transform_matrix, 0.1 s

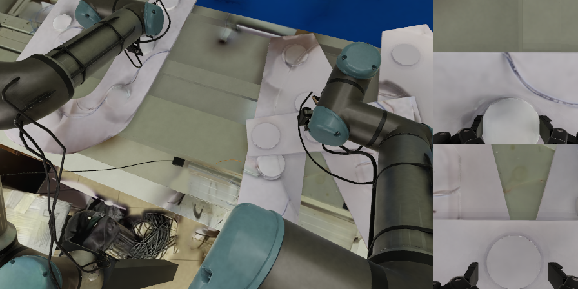R 607 -232 62, 1 1 -100, -38 92 0, 87. L 757 411 19, -1 -1 -100, -100 4 1, 72. Camera 198 -141 870, 31 20 -93, 33 -94 -9
right matrix: -0.924 -0.383 0.013 0.607 -0.383 0.924 0.007 -0.232 -0.014 0.002 -1.000 0.062; gripper: 0.087
left matrix: -0.044 -0.999 -0.006 0.757 -0.999 0.044 -0.007 0.411 0.008 0.006 -1.000 0.019; gripper: 0.072

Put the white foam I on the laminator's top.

right matrix: -0.920 -0.391 0.003 0.611 -0.391 0.920 0.005 -0.230 -0.005 0.004 -1.000 0.055
left matrix: -0.040 -0.999 -0.011 0.756 -0.999 0.040 -0.003 0.412 0.003 0.011 -1.000 0.015; gripper: 0.061
